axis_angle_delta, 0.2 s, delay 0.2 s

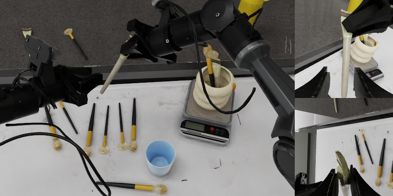R 453 18 283, 29 77 -56, 9 -61 -79, 15. L 393 96 271, 59 -72 -35, -70 -68 22, 29. Camera 8 -8 717, 59 -2 -81, -4 -100 0

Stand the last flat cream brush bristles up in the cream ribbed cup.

right position: 1.1 -4.1 0.5; rotation: -0.60 -0.80 0.03 9.2; gripper: 0.0
left position: 3.6 4.4 0.1; rotation: 0.42 0.69 0.58 9.9; gripper: 3.0
